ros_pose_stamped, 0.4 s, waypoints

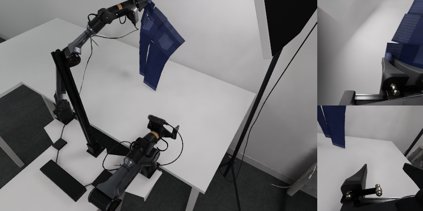R 179 -289 144, 94 2 -33, 5 -99 11, 100. L 471 32 579, 84 -50 19, 33 22 -92, 12. Camera -423 -622 1002, 58 37 -73, 55 -83 1
right_pose: {position: {x: 0.1791, y: -0.2891, z: 0.1444}, orientation: {x: 0.813, y: 0.053, z: 0.579, w: 0.028}}
right_gripper: {position: 0.0998}
left_pose: {position: {x: 0.4713, y: 0.0319, z: 0.5795}, orientation: {x: -0.208, y: 0.603, z: -0.589, w: 0.496}}
left_gripper: {position: 0.0117}

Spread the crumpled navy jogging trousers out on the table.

left_pose: {position: {x: 0.4718, y: 0.0365, z: 0.5855}, orientation: {x: -0.209, y: 0.598, z: -0.588, w: 0.503}}
left_gripper: {position: 0.0000}
